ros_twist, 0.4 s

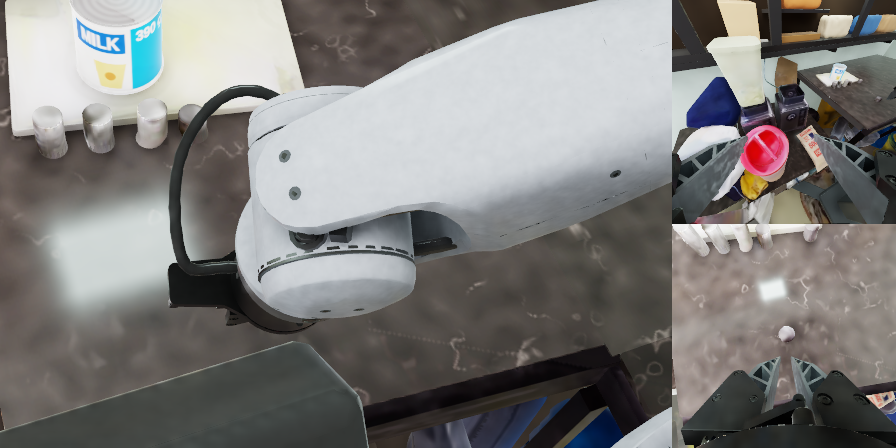R 312 -164 49, 28 -6 -96, -25 -97 -1, 13. L 255 393 204, 75 -33 -58, -40 -91 0, 83. Camera -3 6 692, 47 -32 -82, -38 -92 13

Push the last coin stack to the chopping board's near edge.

right_twist: {linear: {x: 0.028, y: -0.007, z: -0.049}, angular: {x: 0.00, y: 0.00, z: 0.00}}
right_gripper: {position: 0.012}
left_twist: {linear: {x: 0.000, y: 0.000, z: 0.000}, angular: {x: 0.00, y: 0.00, z: 0.00}}
left_gripper: {position: 0.083}
